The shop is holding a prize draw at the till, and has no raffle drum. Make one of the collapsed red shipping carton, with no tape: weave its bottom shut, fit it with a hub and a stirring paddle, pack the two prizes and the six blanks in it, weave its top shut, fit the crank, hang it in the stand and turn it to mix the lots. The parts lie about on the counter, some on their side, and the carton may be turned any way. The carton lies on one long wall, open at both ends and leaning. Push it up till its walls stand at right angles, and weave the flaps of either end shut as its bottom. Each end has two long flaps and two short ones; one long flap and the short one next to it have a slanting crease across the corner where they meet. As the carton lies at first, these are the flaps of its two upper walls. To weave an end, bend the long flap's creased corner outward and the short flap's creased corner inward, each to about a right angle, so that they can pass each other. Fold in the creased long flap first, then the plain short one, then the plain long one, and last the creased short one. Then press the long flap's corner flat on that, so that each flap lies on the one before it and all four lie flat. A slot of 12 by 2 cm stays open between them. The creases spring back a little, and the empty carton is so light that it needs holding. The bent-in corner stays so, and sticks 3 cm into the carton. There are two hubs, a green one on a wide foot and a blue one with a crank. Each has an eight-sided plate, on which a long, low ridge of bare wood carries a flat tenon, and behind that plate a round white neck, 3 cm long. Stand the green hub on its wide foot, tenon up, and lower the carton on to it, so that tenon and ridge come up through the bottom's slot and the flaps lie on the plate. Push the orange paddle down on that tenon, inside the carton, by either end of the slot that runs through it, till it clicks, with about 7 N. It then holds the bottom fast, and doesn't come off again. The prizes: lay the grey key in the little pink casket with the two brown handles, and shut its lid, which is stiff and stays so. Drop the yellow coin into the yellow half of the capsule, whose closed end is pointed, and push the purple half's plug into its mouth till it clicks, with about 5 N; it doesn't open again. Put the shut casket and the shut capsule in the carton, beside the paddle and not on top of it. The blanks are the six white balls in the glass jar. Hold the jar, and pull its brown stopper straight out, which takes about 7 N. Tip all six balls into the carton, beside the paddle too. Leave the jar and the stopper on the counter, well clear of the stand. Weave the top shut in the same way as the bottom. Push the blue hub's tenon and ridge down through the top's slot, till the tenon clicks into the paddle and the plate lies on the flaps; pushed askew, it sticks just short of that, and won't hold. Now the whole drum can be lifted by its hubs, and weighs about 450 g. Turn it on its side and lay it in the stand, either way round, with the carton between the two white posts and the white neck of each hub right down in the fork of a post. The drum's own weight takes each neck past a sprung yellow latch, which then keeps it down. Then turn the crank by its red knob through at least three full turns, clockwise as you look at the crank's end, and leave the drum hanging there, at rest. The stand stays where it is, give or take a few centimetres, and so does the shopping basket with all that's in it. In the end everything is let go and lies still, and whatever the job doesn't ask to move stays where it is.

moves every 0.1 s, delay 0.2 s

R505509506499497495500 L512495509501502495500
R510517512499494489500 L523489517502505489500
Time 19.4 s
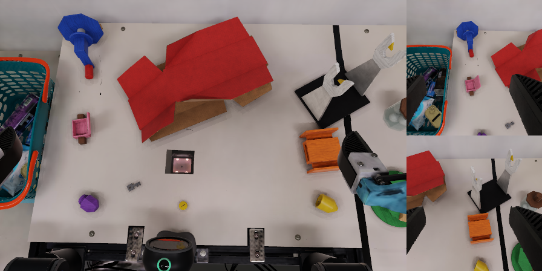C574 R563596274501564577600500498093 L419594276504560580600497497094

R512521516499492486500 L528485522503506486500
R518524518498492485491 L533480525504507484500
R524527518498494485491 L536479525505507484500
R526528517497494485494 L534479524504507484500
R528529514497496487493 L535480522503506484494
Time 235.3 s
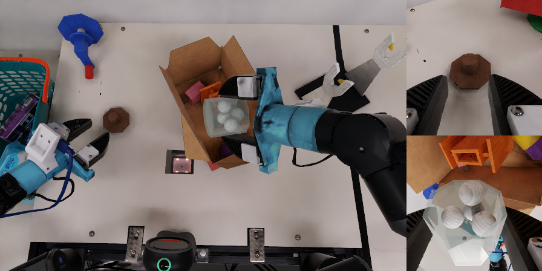C574 R508624293440570539506552415066 L435663299552549569579502439044

R499501493492502517490
R499500493492502518490
R498499492492502518490
R498499492492501519490
R496499492494500514490
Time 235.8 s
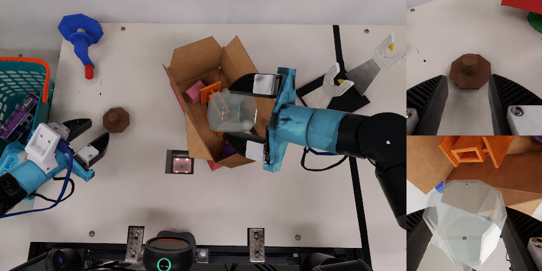C574 R510624294430559540489546412066 L435663299552549570579502439044

R494499491496498509490
R493500491496497505490
R494500491496497504490
R494501492496497504490
R494501492497497504490
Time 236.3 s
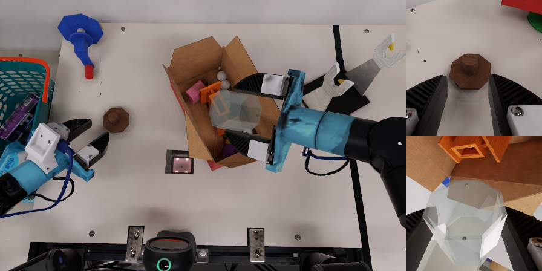C574 R511623294425552541481542411066 L435663299552549570579502439044

R494501493497498503490
R496502496498499502490
R496501497501497494490
R494500497504495486490
R494499499506494480490
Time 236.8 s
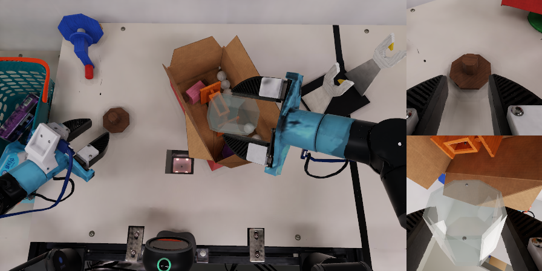C574 R510623292423551538482540410066 L435663299552549570579502439044

R496497502508495478490
R498497505510496478490
R497497506510496478490
R498497506511496479490
R498497507513495480490
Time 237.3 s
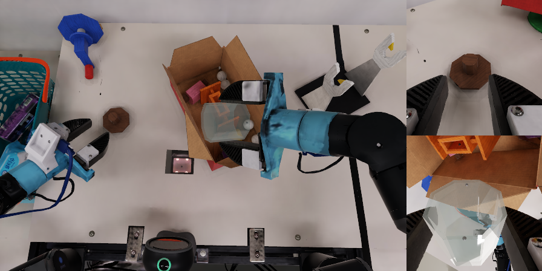C574 R507624289434567533503547412066 L435663299552549570579502439044

R499498507514495480490
R498497508514494481490
R498496508515494481490
R497496508515494481490
R498496507515493481490
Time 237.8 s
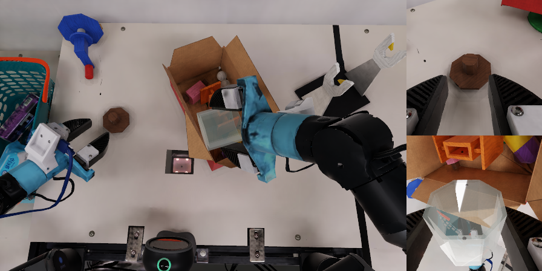C574 R505624288451579536527553420066 L435663299552549570579502439044

R499496506515492481490
R500495506516492482490
R500494506517491483490
R499493507517491483490
R499493507517490483490
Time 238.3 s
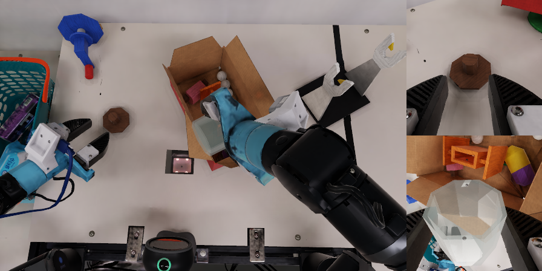C574 R505625286468584543551554433066 L435663299552549570579502439044

R499493506517490483490
R499493506517490483490
R499494506513494488490
R499496507508497493490
R499497506505499497490
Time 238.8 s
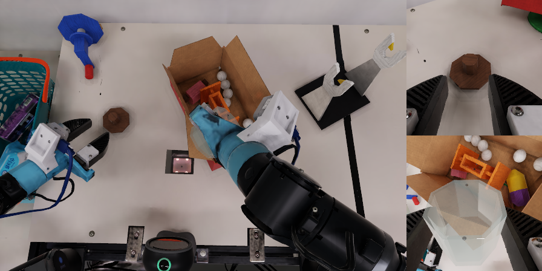C574 R504624286479581555571551451066 L435663299552549570579502439044

R499497506504499499490
R499496507504499500490
R499496507504499500490
R498495506504499500490
R497496504503499500490
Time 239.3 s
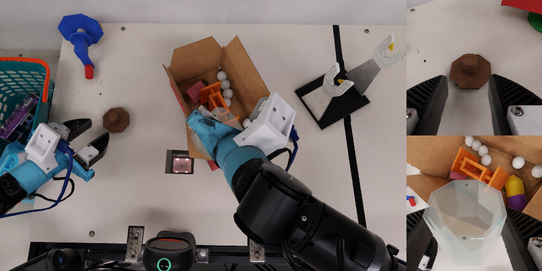C574 R505625286482580557574549454066 L435663299552549570579502439044

R498498502
R498499501
R498500500
hold
hold
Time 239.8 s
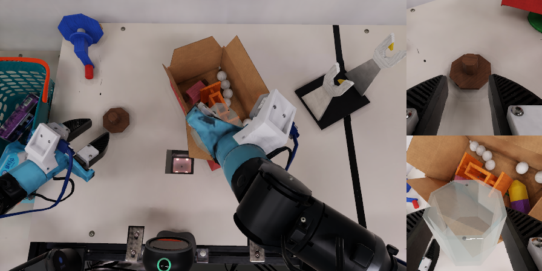C574 R505624287482579559574550455066 L435663299552549570579502439044

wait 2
R510490506503499500490 L506495496502504503500
R520480512507498501490 L512490491504507507500
R528472516510496501490 L518487487505510510500
R523476511508497501490 L515493488503508508500
R524477510509497500490 L513494489503506508493
R527476510509498499490 L512491491504506510493
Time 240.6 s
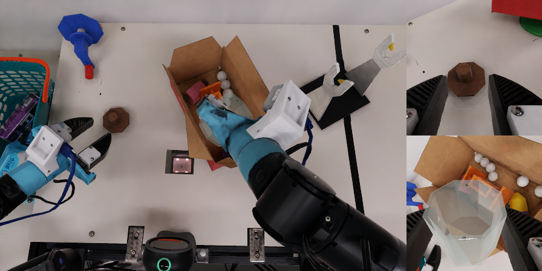C574 R510619291481575564575553461066 L438658297554548569575511434044

R532472513511498499490 L514487490505506511500
R524478509509498499490 L509492492503505509500
R531475511512498497490 L509480498507502509494
R541470513516498495490 L510467503511500511494
R546468514517499493490 L509457509513496507492
